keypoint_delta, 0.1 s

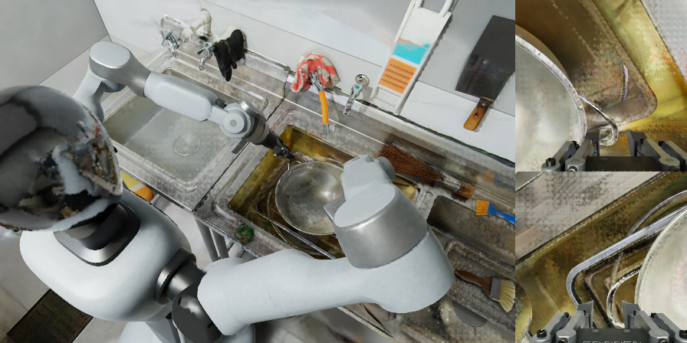R 252 900 346, 9 99 -4, -44 7 89, 30. L 106 927 649, 57 81 16, -39 10 91, 28. Camera 1132, 0 85 53, 100 1 0

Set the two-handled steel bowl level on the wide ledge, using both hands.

R501508500502499497498499506 L504506503502499496499500505
